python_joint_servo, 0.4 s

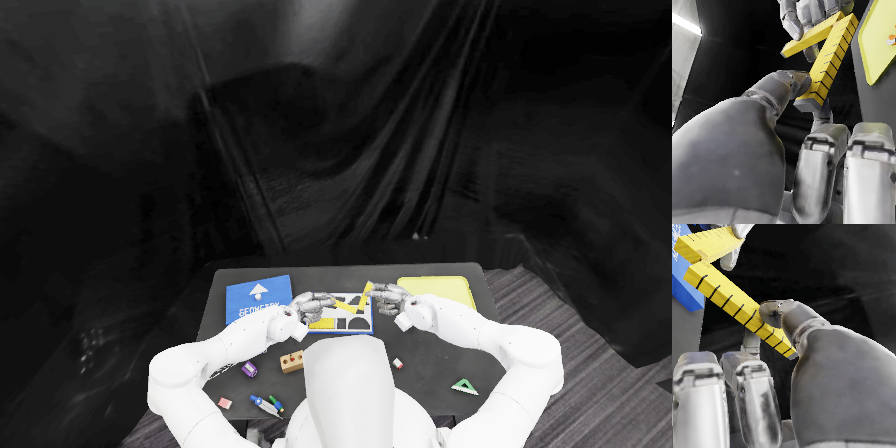R joints 86 -51 -22 89 9 1 4, 511 -84 229, 7 100 5, -61 1 79, 9, tips -40 -88 194, -39 -102 193, -22 -77 99, -3 -78 93, 16 -85 82. L joints 90 -46 -27 91 7 -1 4, 494 27 217, -4 -100 -2, 62 -1 -79, 9, tips -44 82 193, -45 99 191, -28 75 100, -8 77 94, 9 86 86. Camera -46 25 1231, 66 -2 -75, -7 -100 -3
right.servo_j([1.498, -0.896, -0.380, 1.562, 0.154, 0.021, 0.067])
right.gripper.move(0.009)
right.move_thumb(-0.040, -0.088, 0.194)
right.move_index(-0.039, -0.102, 0.193)
right.move_middle(-0.022, -0.077, 0.099)
right.move_ring(-0.003, -0.078, 0.093)
right.move_little(0.016, -0.085, 0.082)
left.servo_j([1.577, -0.807, -0.476, 1.592, 0.130, -0.021, 0.066])
left.gripper.move(0.009)
left.move_thumb(-0.044, 0.082, 0.193)
left.move_index(-0.045, 0.099, 0.191)
left.move_middle(-0.028, 0.075, 0.100)
left.move_ring(-0.008, 0.077, 0.094)
left.move_little(0.009, 0.086, 0.086)

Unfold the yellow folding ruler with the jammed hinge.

right.servo_j([1.376, -0.871, -0.323, 1.561, 0.320, -0.057, 0.225])
right.gripper.move(0.000)
right.move_thumb(-0.040, -0.087, 0.194)
left.servo_j([1.461, -0.839, -0.433, 1.652, 0.259, -0.160, 0.223])
left.gripper.move(0.000)
